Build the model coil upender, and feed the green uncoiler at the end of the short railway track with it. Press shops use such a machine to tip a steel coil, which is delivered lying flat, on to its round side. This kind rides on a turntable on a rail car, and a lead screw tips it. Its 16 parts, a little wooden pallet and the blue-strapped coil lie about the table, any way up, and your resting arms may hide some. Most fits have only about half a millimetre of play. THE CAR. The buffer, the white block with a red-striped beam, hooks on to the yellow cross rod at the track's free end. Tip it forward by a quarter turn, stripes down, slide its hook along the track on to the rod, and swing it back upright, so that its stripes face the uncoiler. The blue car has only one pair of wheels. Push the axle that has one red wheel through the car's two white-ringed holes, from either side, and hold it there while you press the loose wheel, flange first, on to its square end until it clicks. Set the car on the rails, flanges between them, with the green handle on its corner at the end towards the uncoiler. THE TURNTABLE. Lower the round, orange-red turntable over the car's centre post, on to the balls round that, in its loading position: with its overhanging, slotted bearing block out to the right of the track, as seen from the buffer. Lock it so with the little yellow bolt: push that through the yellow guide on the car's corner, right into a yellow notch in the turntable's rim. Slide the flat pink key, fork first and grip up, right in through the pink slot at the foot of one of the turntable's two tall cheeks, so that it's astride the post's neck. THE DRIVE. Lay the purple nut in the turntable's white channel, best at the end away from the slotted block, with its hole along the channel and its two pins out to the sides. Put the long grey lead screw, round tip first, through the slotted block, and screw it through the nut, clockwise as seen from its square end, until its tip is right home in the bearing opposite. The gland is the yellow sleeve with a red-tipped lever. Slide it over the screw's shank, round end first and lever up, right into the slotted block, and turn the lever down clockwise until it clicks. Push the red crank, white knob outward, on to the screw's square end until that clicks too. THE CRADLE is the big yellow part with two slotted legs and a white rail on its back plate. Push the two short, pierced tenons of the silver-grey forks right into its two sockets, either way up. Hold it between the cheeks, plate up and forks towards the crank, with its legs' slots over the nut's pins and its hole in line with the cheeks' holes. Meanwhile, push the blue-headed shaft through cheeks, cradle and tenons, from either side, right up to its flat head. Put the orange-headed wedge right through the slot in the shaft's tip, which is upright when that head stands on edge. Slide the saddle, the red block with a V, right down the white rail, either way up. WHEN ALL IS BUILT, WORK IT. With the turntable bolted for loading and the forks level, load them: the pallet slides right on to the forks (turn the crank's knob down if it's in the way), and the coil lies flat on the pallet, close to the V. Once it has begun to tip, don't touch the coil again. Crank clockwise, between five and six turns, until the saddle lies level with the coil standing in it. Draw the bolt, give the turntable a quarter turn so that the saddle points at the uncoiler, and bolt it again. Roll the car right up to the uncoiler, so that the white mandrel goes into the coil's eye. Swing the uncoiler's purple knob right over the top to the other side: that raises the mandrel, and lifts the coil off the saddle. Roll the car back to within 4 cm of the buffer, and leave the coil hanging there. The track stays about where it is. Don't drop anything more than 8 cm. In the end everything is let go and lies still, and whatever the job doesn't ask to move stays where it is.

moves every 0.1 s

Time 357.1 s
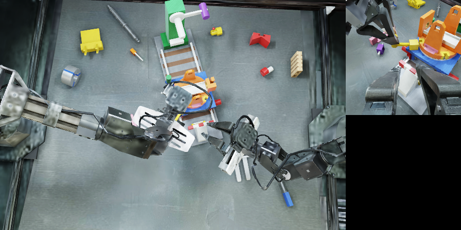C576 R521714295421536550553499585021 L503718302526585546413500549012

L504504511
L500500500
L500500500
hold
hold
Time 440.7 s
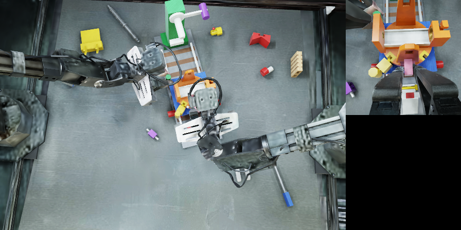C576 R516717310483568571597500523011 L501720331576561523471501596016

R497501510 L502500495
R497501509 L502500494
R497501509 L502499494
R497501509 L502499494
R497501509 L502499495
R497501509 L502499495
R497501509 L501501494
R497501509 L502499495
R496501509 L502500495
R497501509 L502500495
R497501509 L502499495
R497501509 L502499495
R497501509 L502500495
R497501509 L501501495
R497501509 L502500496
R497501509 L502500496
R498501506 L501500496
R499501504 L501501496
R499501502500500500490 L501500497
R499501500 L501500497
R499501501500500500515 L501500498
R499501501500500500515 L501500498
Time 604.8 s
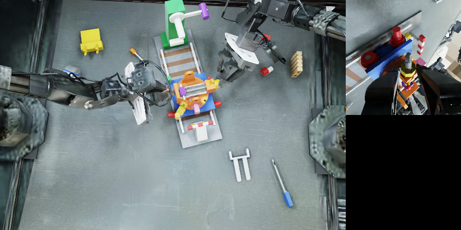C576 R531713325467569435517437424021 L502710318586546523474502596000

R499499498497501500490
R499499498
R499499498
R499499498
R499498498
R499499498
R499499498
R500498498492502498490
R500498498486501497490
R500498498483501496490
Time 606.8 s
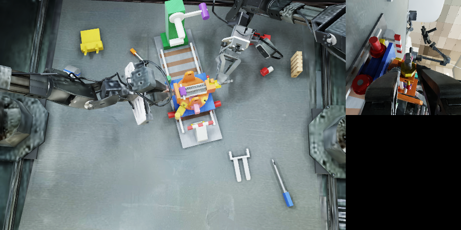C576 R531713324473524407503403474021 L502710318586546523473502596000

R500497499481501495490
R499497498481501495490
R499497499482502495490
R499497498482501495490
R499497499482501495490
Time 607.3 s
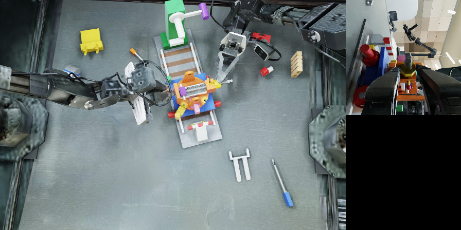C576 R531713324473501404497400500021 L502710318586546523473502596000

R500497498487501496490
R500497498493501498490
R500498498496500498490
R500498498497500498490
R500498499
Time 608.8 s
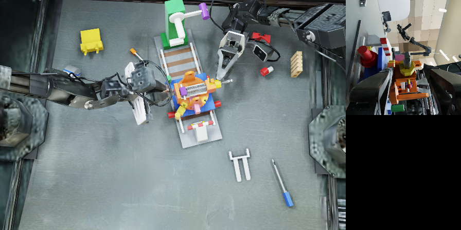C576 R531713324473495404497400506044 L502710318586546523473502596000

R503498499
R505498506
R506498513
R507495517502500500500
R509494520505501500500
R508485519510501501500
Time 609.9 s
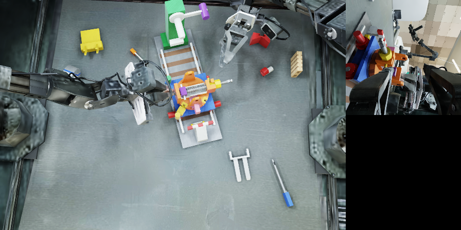C576 R533701333474517405504402481044 L502710318586546523473502596000

R504493503
R504495503
R504495503
R503495503
R503495503
R503495503
R503495503
R503495503
R503495502
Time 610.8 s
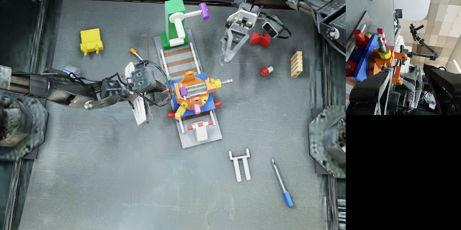C576 R534700334473519406504402480044 L502710318586546523473502596000

R502497501
R502499499
hold
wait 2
R502501499503499506500
R503501498508497512500
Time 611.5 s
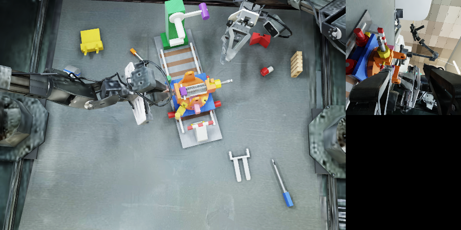C576 R534700334473521406509403476044 L502710318586546523474502596000

R504502498511496517500
R504503497512496517500
R505503497511495517500
R505503497511495518500
R505503498511494518500
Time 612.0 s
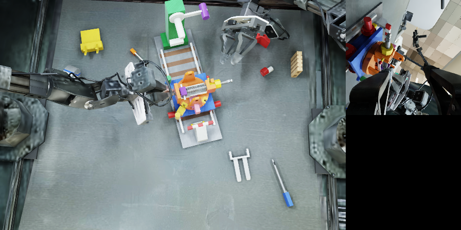C576 R535701333472530409536415461044 L502710318586546523474502596000

R505503498512494517500
R505504497512494517500
R505504497512493517500
R506504498512493517500
R506505498512492517500
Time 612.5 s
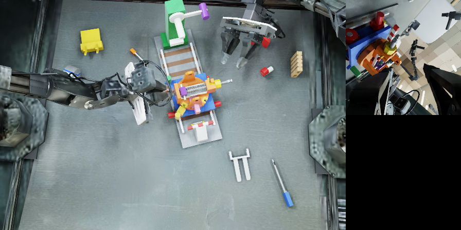C576 R537702332472540413561437451044 L502710318586546523474502596000

R507504498512492517500
R507505498512491516500
R507504498512491516500
R507505499512491516500
R507505498512490516500
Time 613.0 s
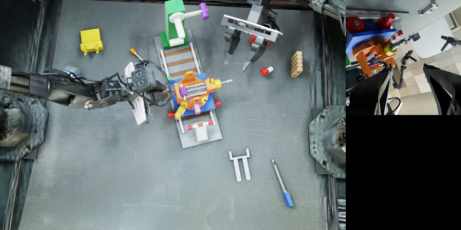C576 R540703332472550418580465451044 L502710318586546523474502596000

R507505499512490516500
R507505499512489515500
R508505499512489515500
R508506499512488515500
R508506500512488515500
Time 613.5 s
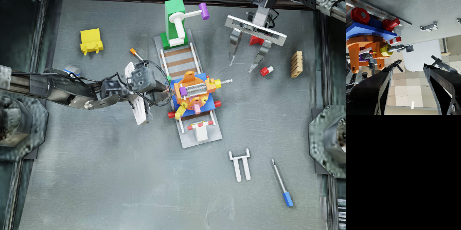C576 R543704331472558424592494462044 L502710318586546523474502596000

R508507500511488514500
R508506500512488514500
R508506500512487514500
R508506501512486514500
R508507501511486514500
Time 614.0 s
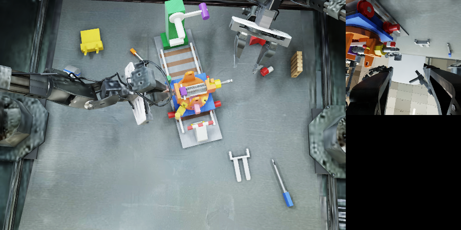C576 R547706331473566430596519481044 L502710318586546523474502596000

R508507501512486514500
R508507501512486513500
R508507502512486513500
R509507502511485512500
R509507502512484512500
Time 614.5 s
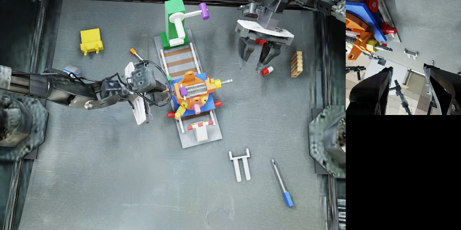C576 R551708332473573438592539507044 L502710318586546523474502596000

R509507502512484512500
R508507502512484512500
R508507502511484511500
R508507503511484511500
R509507503511483511500
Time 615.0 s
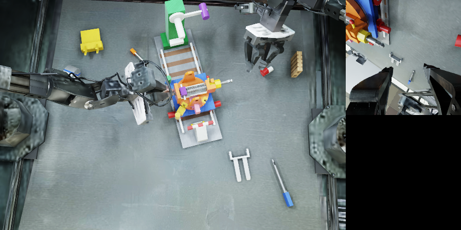C576 R554709333474580446579550536044 L502710318586546523474502596000

R508507503511483510500
R508507503511483510500
R508507503512482510500
R508507504511482509500
R509507504511482509500
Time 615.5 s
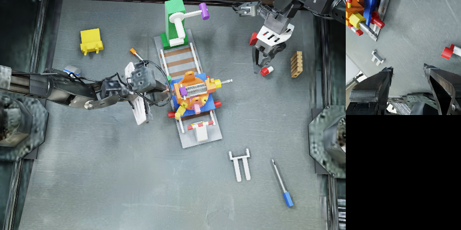C576 R558711334475585454558552563044 L502710318586546523474502596000

R508507504511482509500
R508507504511482508500
R508507504510481508500
R508507505511481507500
R507507505510481507500
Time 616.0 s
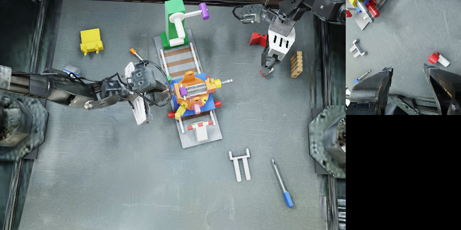C576 R562712336475589463531544584044 L502710318586546523474502596000

R508507505510481507500
R508507505510481506500
R508506505510481506500
R508507505510481505500
R507506505510481505500
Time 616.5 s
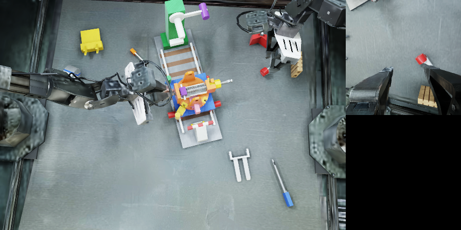C576 R566713338476593471502530595044 L502710318586546523474502596000

R507506506510480505500
R507506505510480505500
R507507505510480504500
R508507505510480503500
R507506505509480503500
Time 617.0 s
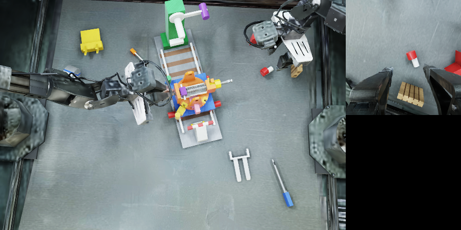C576 R569714341476595480471513595044 L502710318586546523474502596000

R507506505509480503500
R505508504508481502500
R505511504508483502500
R502514501505488501500
R501514500503492500500
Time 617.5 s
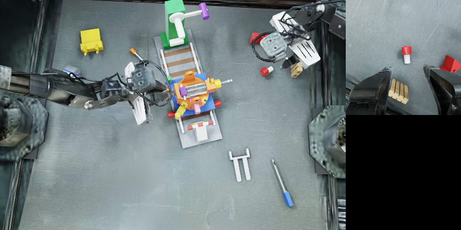C576 R571716343476596487450499586044 L502710318586546523474502596000

R499515499501494499500
R499515497500494499500
R498516497500494499500
R498514496499495499500
R498511496498496499500
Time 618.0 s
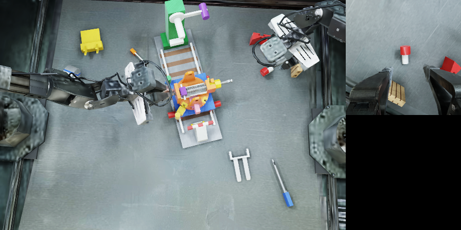C576 R571718343476597489446496584044 L502710318586546523474502596000

R499510496498497499500
R498509497498498499500
R498508497498498499500
R498508497498498499500
R498508497498498499500
R499508496498498499500
R499508496497498498500
R499508496497498498500
R498508497498498499500
R497507497
R498507497498498499500
R498507497498498499500
R498507497498498499500
R498507496498498499500
R498507496498498499500
R498507497498498499500
R498507497498498499500
R498507497498498499500
R498507497498498499500
R498507497498498499500
R498507497498498499500
R498507497498498499500
R498507497498498499500
R498507497498498499500
R498507497498498499500
R498507496498498499500
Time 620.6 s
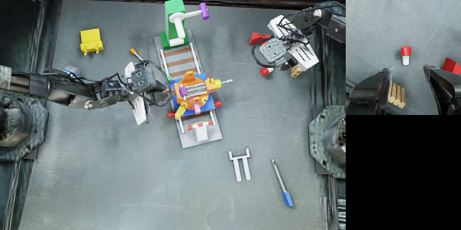C576 R571719343476597489446496584044 L502710318586546523473502596000

R499506497
R499506498
R499506498
R499505498
R499505497
R499505497
R499505497
R499505497
R499505498
R499504498
R500503499
R500503499
R500503499
R500502499
R500502499
R500502499
R500502499
R500502499
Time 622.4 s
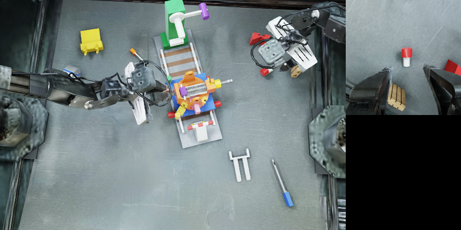C576 R571720343477597488445497583044 L502710318586546523473502596000

hold
hold
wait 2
R498506499
R496513498
R495517497
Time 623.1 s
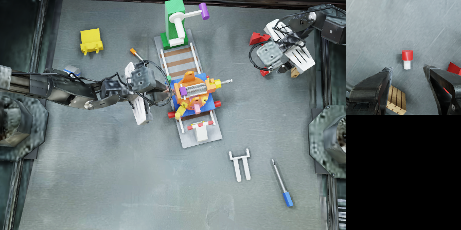C576 R570723342477597487444498583044 L502710318586546523473502596000

R495517497499500499500
R498512498
R498510498
R498509498
R498509499
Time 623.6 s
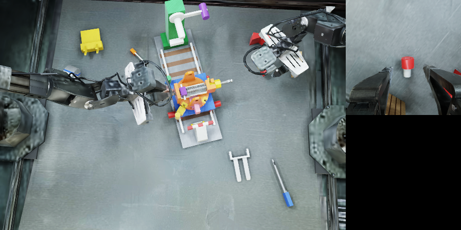C576 R568728341478597486444499583044 L502710318586546523473502596000

R499509499
R499509499
R499509498
R498508499
R499504499
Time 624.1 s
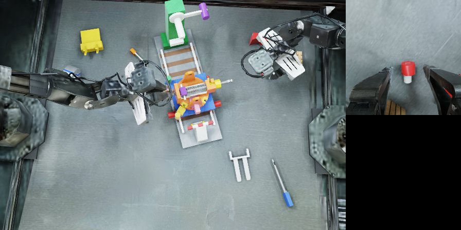C576 R567732341478597486444499583044 L502710318586546523473502596000

R500502500
hold
hold
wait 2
R500500500500500500460
R500500500500500500460
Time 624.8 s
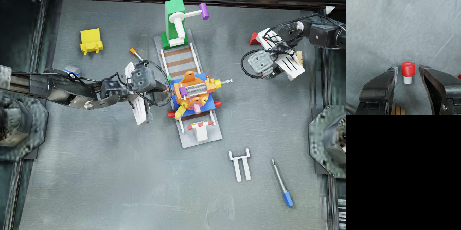C576 R567732341478597486444499583024 L502710318586546523473502596000

R501500499500500500471
R501500499500500500482
R500500500500500500482
R500500500500500500482
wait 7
R498487499500501500490
R495475498500502500490
R487468495501506500490
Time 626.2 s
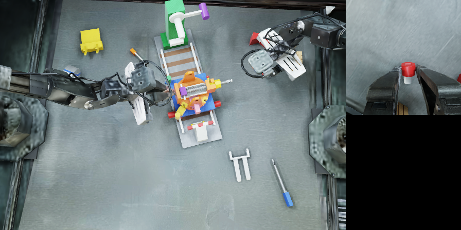C576 R567729339479597486446501584019 L502710318586546523473502596000

R479466495502510501490
R471470489502513501490
R468474488502514501490
R475481492502510502490
R478485493502508502490
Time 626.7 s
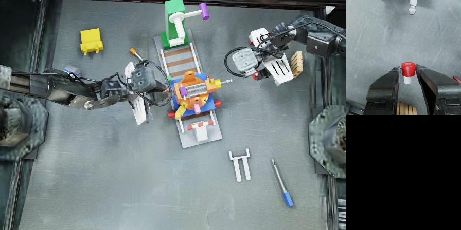C576 R557720334479597490461501592019 L502710318586546523473502596000

R480486494502509502490
R479487493502508503490
R482488495502506503490
R483488497502505503490
R486489499502504503490
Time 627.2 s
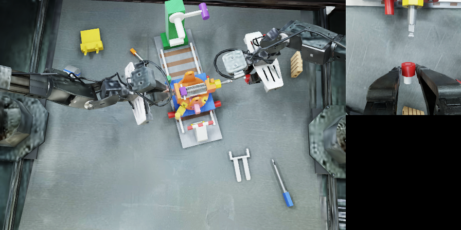C576 R552718330478597492470501596019 L502710318586546523473502596000

R486490499501503503490
R487490500501503503490
R488491499501503503490
R488492499501504502490
R489493500501503502490
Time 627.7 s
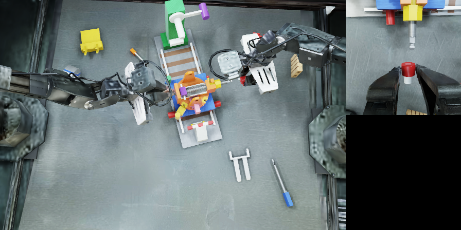C576 R548717328477597493474501597019 L502710318586546523473502596000

R492494502501502502490
R494495503
R494495504
R495495503
R495495503
R495495504
R495495503
R495495504
R495495503
R495495503
R496496503
R496496502
R497496502
R497497502
R497496502
R497497502
R497496502
R497497502
R497496502
R497496502
R497496502
R497496502
R497497502
R497496502
R497497502
R495496501
R493496501
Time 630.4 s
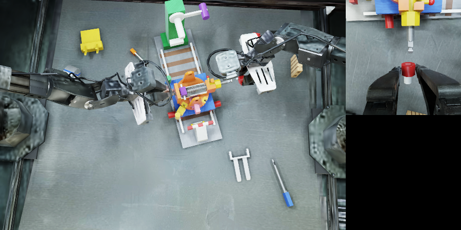C576 R547716328476597494475500597019 L502710318586546523473502596000

R490496500
R489496500
R490497500
R494497500
R496496501
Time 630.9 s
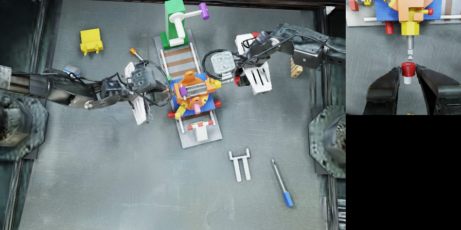C576 R545716328476597494475500597019 L502710318586546523473502596000

R497497501
R497497502
R497497502
R497497502
R497497501
R497497502
R497497502
R497497501
R497497502
R497497502
R497497502
R497497502
R497496502
R498497502
R497497502
R497497502
R497497502
R497497502
R497496502
R498497502
R497496502
R497497502
R497497502
R496495503502501502490
R495493504503502502490
R495493504502501502490
R495493503
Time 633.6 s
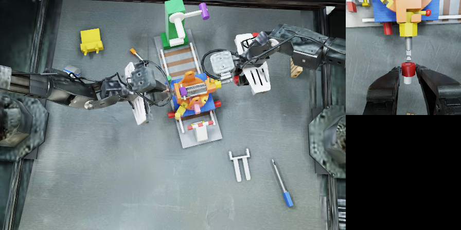C576 R544716328476597495476499597019 L502710318586546523474502596000

R495494502
R495495501
R496495501
R496495501
R496495502
R497496502
R497496502
R497496502
R497496502
R497495502
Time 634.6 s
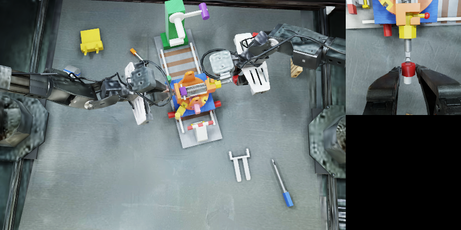C576 R543715328475597496476498597019 L502710318586546523474502596000

R497496502
R499497501
R498497501
R498497501
R499497501
R499498500
R499498501
R499498501
R499498500
R499498501
R499498501
R499498501
R499498501
R499498501
R499498501
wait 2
R501500498
R503502497
R503502496
R503503496
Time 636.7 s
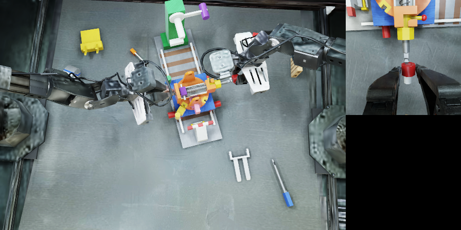C576 R543715329474596497476497597019 L502710318586546523474502596000

R502503497
R502502499
R503501499
R502501498
R502501499
R502501498
R503502499
R503502499
R503502499
R502501498
R502501498
R503502499
R502502498
R502502498
R503502498
R502501499
R503502499
R502501499
R502501498
R502502498
R502501499
R503502499
R502501499
R502502498
R502501499
R502502499
R502501499
R502501498
R501501498
R500501497
R500501497
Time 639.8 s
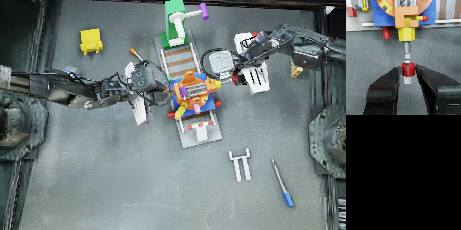C576 R543715328474596496476497597019 L502710318586546523474502596000

R499502496
R497501497
R497501497
R496500498
R495500498
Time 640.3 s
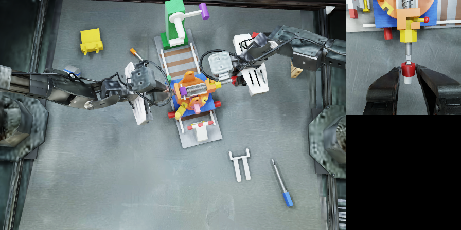C576 R542715328474596496477497597019 L502710318586546523474502596000

R495501498
R495500498
R496500498
R497500499
R498500499
hold
hold
R498501499
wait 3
R498501499
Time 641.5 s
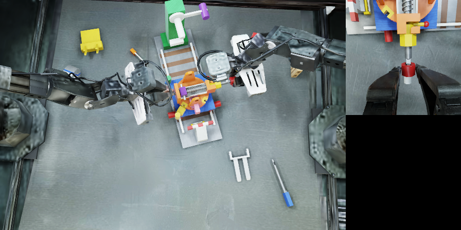C576 R541715327474597496476498597019 L502710318586546523474502596000

R497501499
R496500499
R495500498499499500490
R494499497
R493499496499499501490
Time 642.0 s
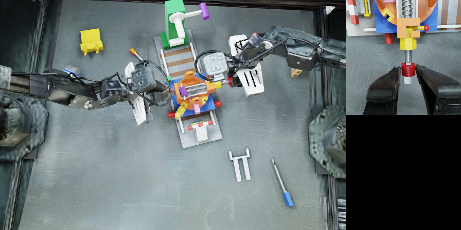C576 R539715327475597495476498597019 L502710318586546523473502596000

R493499495
R492498495499500502490
R493498496
R492498494498500502490
R492497494498500503490
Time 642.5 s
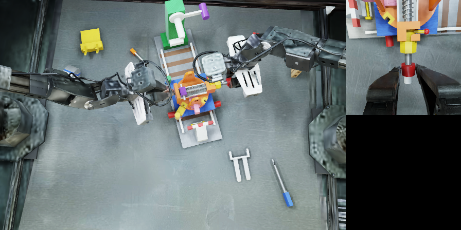C576 R539715326474597495477499597019 L502710318586546523473502596000

R491497493499500503490
R492497493499500503490
R491497493499499503490
R492497493499499503490
R492498493499499503490
R492498494
R492497494499499503490
R491497493499499503490
R491497493499499503490
R494498495
R495499496499499501490
R497499497499499501524
R497499497500499501524
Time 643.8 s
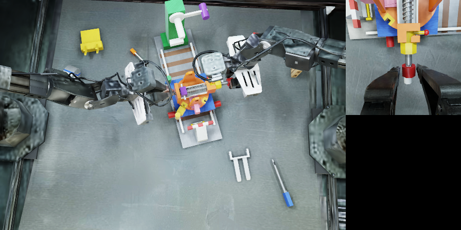C576 R538715326474596494477500597031 L502710318586546523474502596000

R498500499500500500519
R501501501
R501501502
R502502502
R504496502
R505491503
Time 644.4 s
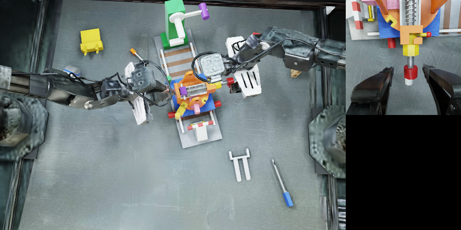C576 R538715325475597494476500597042 L502710318586546523474502596000

R506483503
R507476504
R508470506
R509467506
R508478506
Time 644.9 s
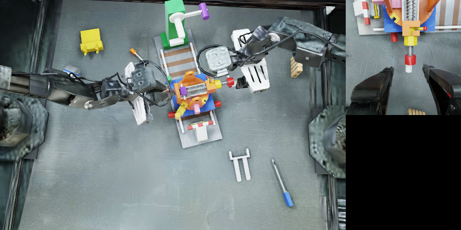C576 R540705326475597493475500597042 L502710318586546523474502596000

R505489504
R503496504
R502497504
R501497503
R501497503
R501497503
R502497504
R502498504
R501498503
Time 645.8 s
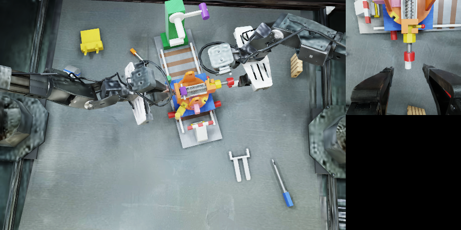C576 R541703326475597494476500597042 L502710318586546523474502596000

R501498503
R501498503
R502498502
R502499502
R502499502
R501500502
R501500502
R501500501
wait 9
L500500500500500500517
L500500500500500500517
L500500500500500500513
hold
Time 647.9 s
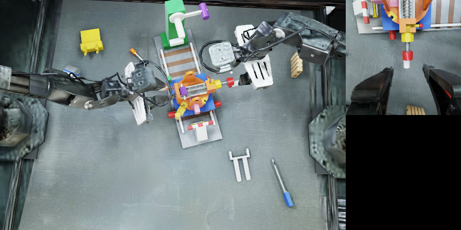C576 R541703327474596494476499597042 L502710318586546523473502596016

hold
hold
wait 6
R500502488498506496513 L489495498499500501500
R500505475497512492513 L479489497498499501500
R500506466498515489508 L476490500495498502540
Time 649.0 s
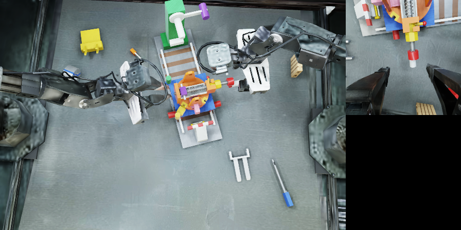C576 R541703323479598495488503599054 L499708318585547523473503596022

R500506463498515488500 L478494503492497504540
R501507466500516488500 L484503511489495506535
R501506468501517489500 L489509518486493508516
R501505469503517490500 L492511524485491508506
R501504470505517491500 L495511527484490509500
